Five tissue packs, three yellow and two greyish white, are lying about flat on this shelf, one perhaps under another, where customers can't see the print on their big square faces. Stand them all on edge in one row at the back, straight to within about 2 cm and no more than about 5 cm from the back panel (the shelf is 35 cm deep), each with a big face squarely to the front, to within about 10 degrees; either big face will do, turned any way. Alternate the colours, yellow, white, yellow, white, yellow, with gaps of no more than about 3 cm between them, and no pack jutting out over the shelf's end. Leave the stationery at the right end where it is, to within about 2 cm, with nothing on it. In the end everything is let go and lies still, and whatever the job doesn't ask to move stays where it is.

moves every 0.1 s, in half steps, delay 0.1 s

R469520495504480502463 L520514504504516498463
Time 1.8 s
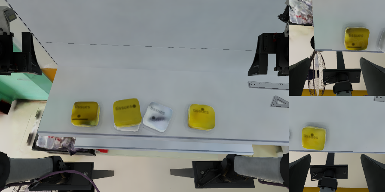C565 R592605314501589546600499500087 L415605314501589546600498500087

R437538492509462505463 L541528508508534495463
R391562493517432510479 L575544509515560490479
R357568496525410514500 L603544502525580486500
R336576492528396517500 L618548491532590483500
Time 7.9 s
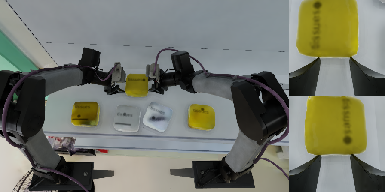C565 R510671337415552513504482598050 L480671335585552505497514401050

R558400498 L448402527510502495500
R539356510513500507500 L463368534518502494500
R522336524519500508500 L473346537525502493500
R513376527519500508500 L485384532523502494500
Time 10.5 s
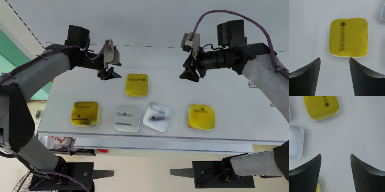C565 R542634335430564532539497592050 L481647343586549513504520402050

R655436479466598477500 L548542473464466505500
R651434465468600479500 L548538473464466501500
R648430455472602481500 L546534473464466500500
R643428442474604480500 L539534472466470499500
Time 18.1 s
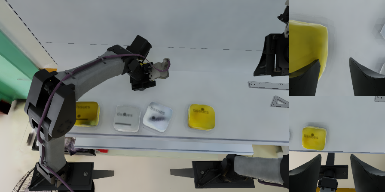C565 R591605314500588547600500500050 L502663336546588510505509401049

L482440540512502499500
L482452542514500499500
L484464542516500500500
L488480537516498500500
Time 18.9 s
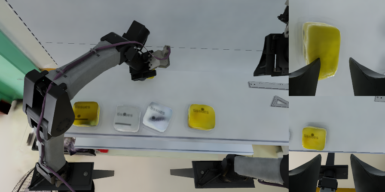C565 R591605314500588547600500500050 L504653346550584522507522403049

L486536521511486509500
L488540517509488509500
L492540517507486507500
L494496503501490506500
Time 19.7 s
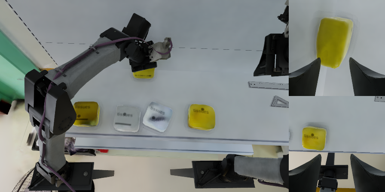C565 R591605314500588547600500500050 L502644354545582535513533407049

L507482489
L505504487494498501500
L505508485494498501500
L507506487
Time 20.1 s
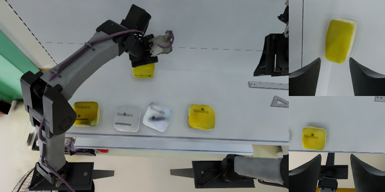C565 R591605314500588547600500500050 L502641354545582536513534407049

L507506487
L505506489
L503506492
L503504494
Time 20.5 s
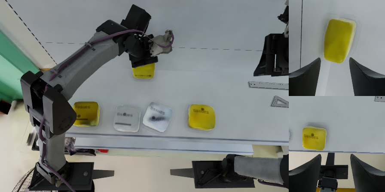C565 R591605314500588547600500500050 L502641354545582536515533407049

L503504494
L504504496
L504504498
L502504498
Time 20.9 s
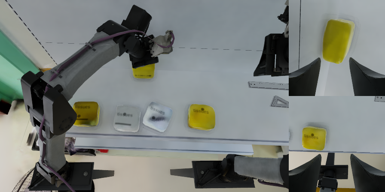C565 R591605314500588547600500500050 L503641353545582535515532406049

hold
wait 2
R482528502496482498500 L499514466493502509500
R462554504492462497500 L498526434485506515500
R435592494487434495500 L493538386476510526500
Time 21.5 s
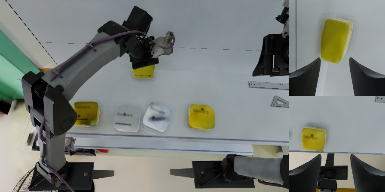C565 R591608314499589545600499503050 L503643351543584533513530405049

R414608484491416495500 L484536359475512531500
R404616467494406497500 L469518348477512532500
R405616457494402499500 L459494349483512532500
R412616446496402500500 L444480355487512533500
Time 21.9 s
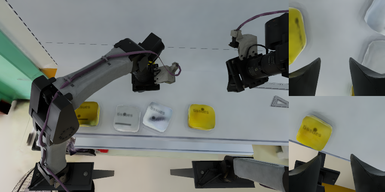C565 R577632311484593532588499547050 L499656322521597508498509400049

R418616440496404502500 L434482358489512535500
R432598438498416504500 L434484382491510531500
R444578443501428506500 L439484406495510527500
R464538465505454506500 L459480450501504514500
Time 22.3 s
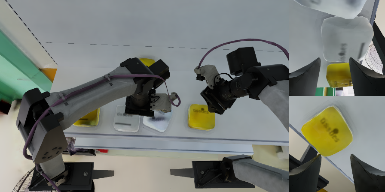C565 R567650303474595519563502578050 L491656302502600498489498401049

R476510482505472506500 L476478480504500504500
R486494497507486505500 L488478497506498497500
R488492499505490506500 L490478499506498495500
R488492497505492506500 L490478499506498495500
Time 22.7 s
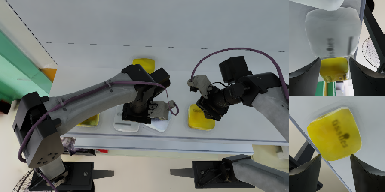C565 R565654300471595515552502585050 L488656297496600497488496401049

R488492497505494506500 L490478499506498495500
R490494497503496506500 L494482499504500496500
R494498499 L494490501
L496498500
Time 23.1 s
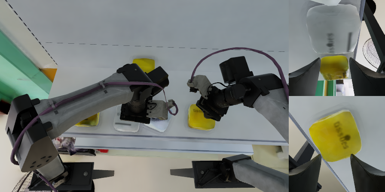C565 R564653300469594516550501587050 L487654297499600499488499401049

hold
hold
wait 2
R500530500 L502534498
R498562500500498498500 L503568494
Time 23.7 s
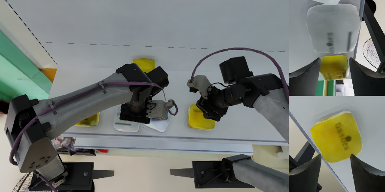C565 R563654300468593517549501587050 L487654297499600499488499401049

R503584488 L499592488498500502500
R506590479494498497500 L494598484496500504500
R504552518496498498500 L492562519498498502500
R500514558498496498500 L489526553500496500500
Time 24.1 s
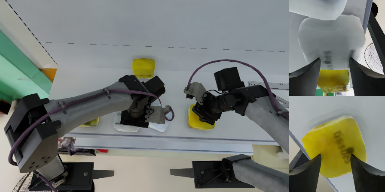C565 R563665300467592519549499587050 L487666297500600501488501401049

R499508589498492498500 L476520583
R500508606500490498500 L464520606500494502500
R506518604498488496500 L461524610
R506520604497488494500 L464526608496500504500
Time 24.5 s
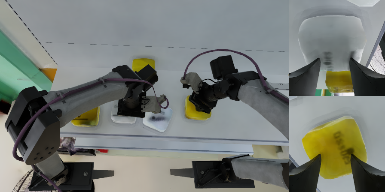C565 R560665315465592517544500590050 L481665310501600502494502400050

R508522604497488494500 L468526608496502504500
R508524604497488494500 L470528609496500502500
R513524587497492494500 L472530609
R513526573495496494500 L472530609498502502500
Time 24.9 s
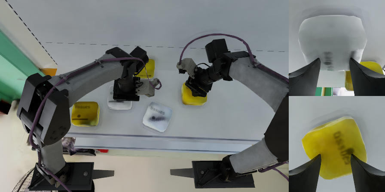C565 R558665332463591516538499592050 L476665326501600502497502400050

R508482541497498492500 L477532593
R502436524499500494500 L481534578
R502422504505498491500 L498494546496504502500
R500422498513494489500 L514456525494504503500
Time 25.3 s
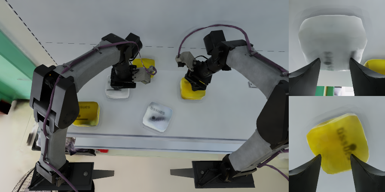C565 R558660335464593512537502593050 L473665338500600502497502400050

R501448444520482476500 L514442499500502498500
R498464402527468465500 L513446485507502491500
R502492373530462457500 L504462437518500476500
R508512379534460453500 L504460399528498461500
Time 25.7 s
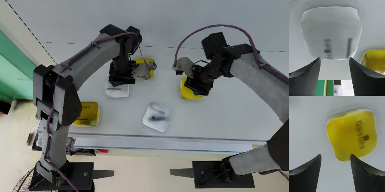C565 R556655322471594516525492596050 L472659336500600501497501400050

R519550426522476462500 L510468372533496449500
R525574471509492473500 L513488366533494445500
R528576503502502482500 L511544403512494463500
R526570503496504484500 L508588439492496485500
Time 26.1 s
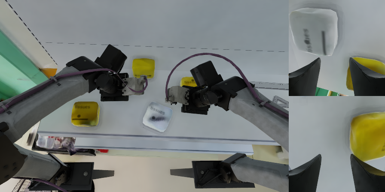C565 R556664310482595524508477597050 L472655316527592527502528404050

R519544526499502490500 L510596479485496495500
R515524547501502492500 L509586487486498499500
R518516577501504494500 L513556515490500497500
R514508603504504496500 L514534537493500495500
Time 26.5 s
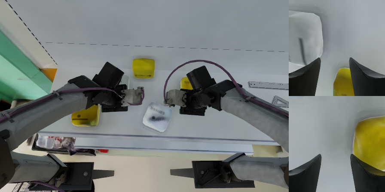C565 R557671312484596522507479598050 L472666315528593526503526403050

R509500612508502497500 L517526567495502494500
R506496598508500499500 L518516601499502494500
R506494564 L520510605501504494500
R504490542 L519512591501506494500
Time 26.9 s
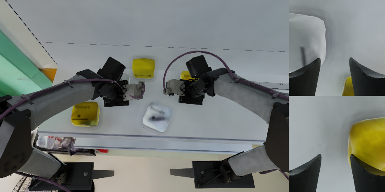C565 R558673326486596523507478597050 L472670326527593524505523403050

R503490528 L518508559499506494500
R503488528 L515506535499506494500
R503490528 L514504521499504494500
R503490526 L512504517497504494500
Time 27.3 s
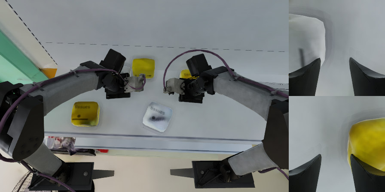C565 R558673327486596523506478597050 L473671331527593524504524403050

R504492520 L512504517497502494500
R503496512 L512504517
R503498506 L509506511
L505504506
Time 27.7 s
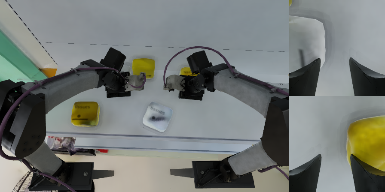C565 R558672330485596525507476597050 L474671333529593523504523403050

L502502504
L502498504
L502498504
hold
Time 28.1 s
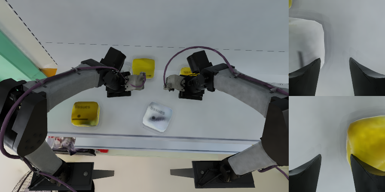C565 R558672330485596525507476597050 L474671333530593523503523403050

hold
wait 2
R506488538 L494488539
R509474573498502498500 L490478579
R510456563496500500500 L486458568498502500500
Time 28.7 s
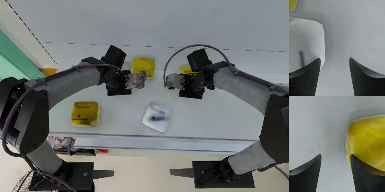C565 R558671333486597521508480598050 L474670337530593520504520402049

R506442542498496500500 L486442542500504500500
R507428533504496502500 L483430534506504501500
R507426531506496501500 L481426532508502501500
R507434533508496501500 L479432532510502503500
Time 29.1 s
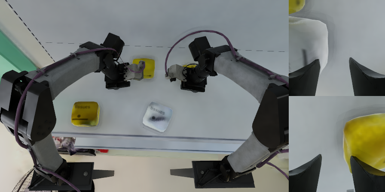C565 R559664334485598512508489599049 L474663338531594511502511401049

R507440533510496501500 L477438534510502503500
R505454534512496501500 L481450534512502503500
R505466530512496499500 L485462534514500503500
R505482526510498497500 L489480529515500505500
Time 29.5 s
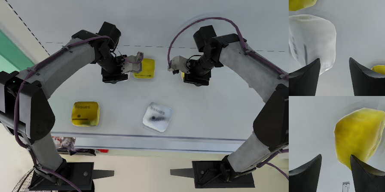C565 R560656337485598515508486599049 L472656341532594513502513401049

R502492524510498497500 L491490527513498505500
R502510524510500497500 L491504529515496505500
R500522524512500499500 L493516531517496506500
R502528524512502497500 L491522531517494506500
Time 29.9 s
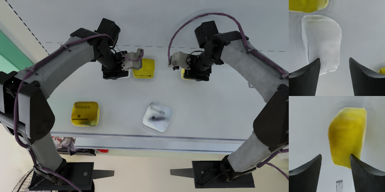C565 R560654344485596525508476597049 L474653347534591523503524403049

R506536516510502497500 L484534520511492509500
R509540511508504495500 L483536516511490509500
R509540511508504495500 L483538516511490509500
R510496501503504494500 L484494504503490510500
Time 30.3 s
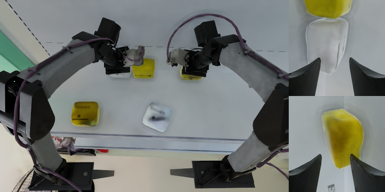C565 R559655351485592536509465593049 L475655354534587535505536407049

R509452489497502494500 L485446491497492510500
R505428489 L491420495499492506500
R497408508506502501500 L501408508506494501500
R496440504506502501500 L498446500504494502500
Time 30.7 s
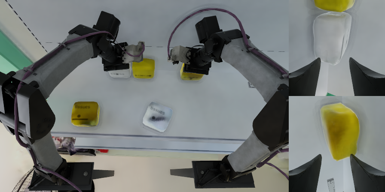C565 R560647350487593534509467594049 L473645354531589534505534406049

R498470500 L498478498502494502500
R499492494 L495498492498494504500
R499492494 L495498492498496504500
R499492494 L495498492498496504500
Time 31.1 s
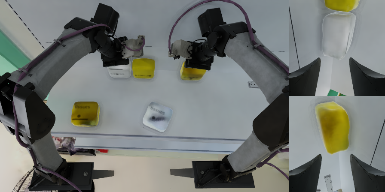C565 R560644351487593535509466594049 L473643354531588535506535406049

R499492494 L497498494
R500492496 L498498496
R498492496 L498496498
R498492496
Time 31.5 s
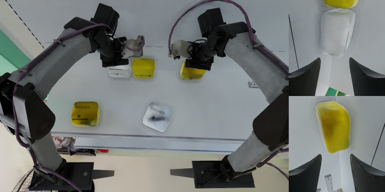C565 R560644350488593535509466594049 L472643354529589535507534406049

R498492496
R498494496
R498498498
hold
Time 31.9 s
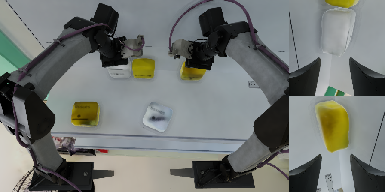C565 R561643350487592536510465593049 L472642354529589535508534406049

R500504498
R500504498
R500504498
R500504498
R500504498
R500504498
R500504498
R500504498
R502504498
R502504498
R500504498
R500504498
R474510480496506504500 L486506477496500504500
R448514465493514511500 L471512453491500509500
R414518438490526519500 L450522416481498516500
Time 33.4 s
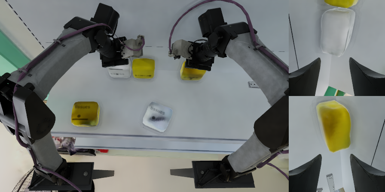C565 R558645348487593534512468594049 L471644352528590533507532406049

R390516420490536525500 L433522392480498520500
R384516405487544527500 L426516383480500520500
R387518396485550530500 L422514381480500522500
R397520391483554528500 L422518383480500522500
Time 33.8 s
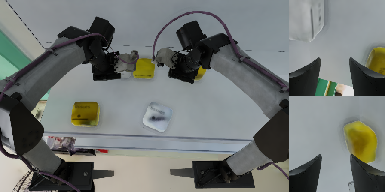C565 R539648333481594530529476593049 L461648333518597519505518402049

R403522387481556528500 L422524383480502522500
R408522382480558526500 L420526381480502522500
R414520378478560526500 L420526381478502522500
R429516392480554522500 L430522396482504520500
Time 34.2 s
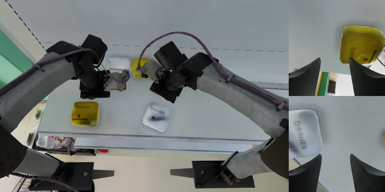C565 R524652312477594525551490585049 L450651313507600506504505400049

R443514409484550520500 L439520413486504517500
R465508449491536513500 L457516446491502513500
R484502477495524509500 L471510471497502508500
R494498499498516504500 L480508484
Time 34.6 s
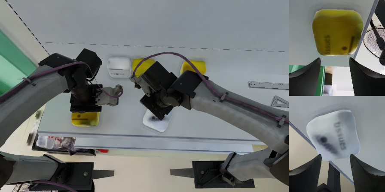C565 R517654301475594522565500576049 L444653304501600500503500400049

R496498502502508504500 L485508487
R496498504 L485506487
R496498504 L485506487
R496498502 L489504491
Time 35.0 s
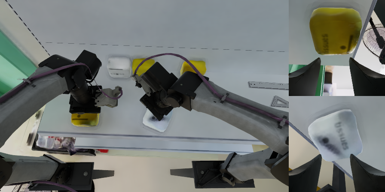C565 R517654300474594523569501573049 L443653303500600499503499400049

L494502497
L496502498
hold
hold
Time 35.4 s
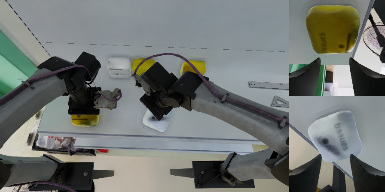C565 R517654301474594524569500572049 L443653302499600499502499400049

hold
hold
R496536500498500498500 L500534500496500500500
R490572499498500496500 L502568500494502501500
R503602490495500492500 L501590488490502503500
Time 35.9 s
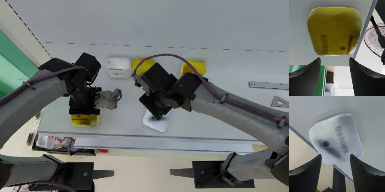C565 R515656302472592526569500573049 L443657303500600502501502400049

R518618480491500489500 L500600478488502503500
R527578511493496491500 L506562516492502501500
R527532548498490496500 L512520557498502498500
R539524571495480494500 L513512591
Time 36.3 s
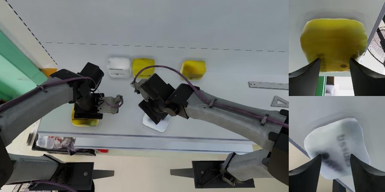C565 R515665302470592526567501574049 L443666305499600500501501400049

R553524589497472492500 L513514611500506498500
R557528595497466490500 L511518613496508498500
R555530591497460488500 L509520612496508498500
R551530587497458490500 L507524610496508500500
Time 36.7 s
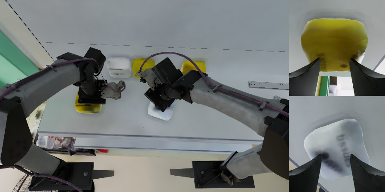C565 R521665316467591524560501580049 L444666323500600502500502400050

R549532588497456490500 L506526608496508498500
R549532588495458492500 L507528592494508499500
R549534590495462492500 L506530578494506499500
R544536580497472492500 L508486545496504498500
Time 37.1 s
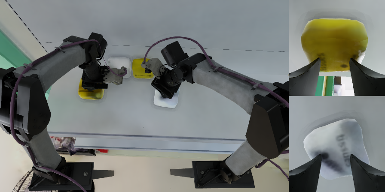C565 R527665330464592518545500589049 L445665338500600503497503400050

R537536567497480494500 L508442523
R510492539495486494500 L505436493
R488450521495490494500 L504448480
R486434501502490496500 L504466433516500496500
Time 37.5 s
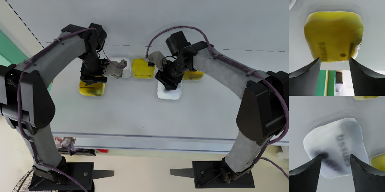C565 R531663335467594512539502592049 L445658339499600501496501400050

R487432491510490499500 L502468395528500495500
R492456436518478496500 L504482375536500495500
R494464400527468493500 L506498373538498494500
R496486372533460491500 L502546413518496500500
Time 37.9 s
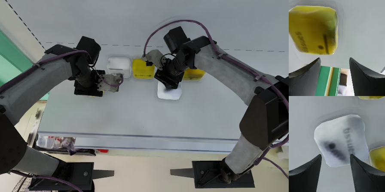C565 R529655327467593517531493595049 L444655320503598521493521403050

R496510374535458489500 L498582454502492504500
R506556419519472486500 L499588486492492505500
R515588464505486485500 L497580490488494505500
R516592498499496488500 L502552516494496503500
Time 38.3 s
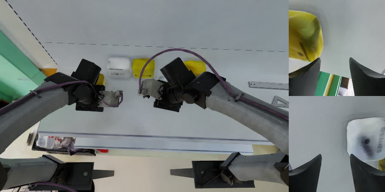C565 R526659311464590526514477596049 L444666316503597525495525403050

R516586502495498488500 L504532538498496500500
R512558523495498492500 L504526566
R510536543498498496500 L505520594
R511528573 L508512602
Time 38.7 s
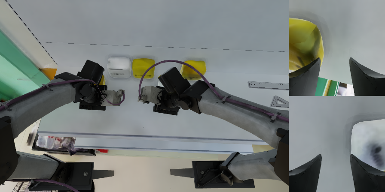C565 R528668313468591526513477596049 L444671323501597524496524403050

R506522598 L509510590
R496512601 L510508557
R493506591500494504500 L509506533
R492502559500492504500 L510504519
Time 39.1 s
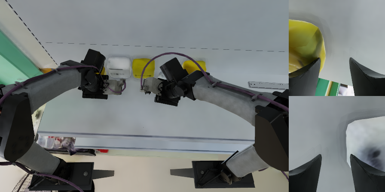C565 R529672326470592526514477596049 L444672332501597524496524403050

R492502537498492504500 L510504517
R494502521498494504500 L510504517
R496502517 L510504517
R496502517 L507504511
